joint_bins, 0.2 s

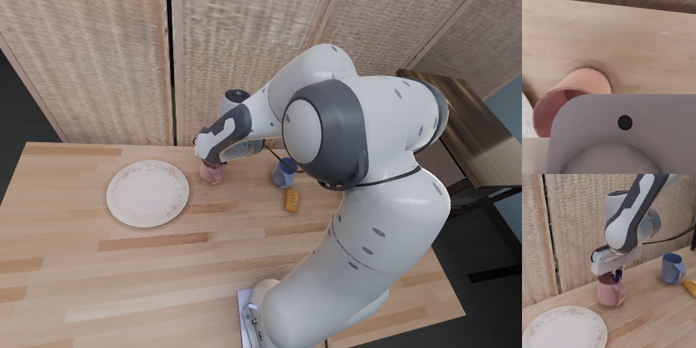R joints 11 19 3 -136 -3 155 54, 485 121 92, -1 0 -100, 11 -99 0, 4. Camera -1 251 804, 49 -30 -82, -16 -95 26

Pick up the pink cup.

128 128 128 128 128 128 128 0
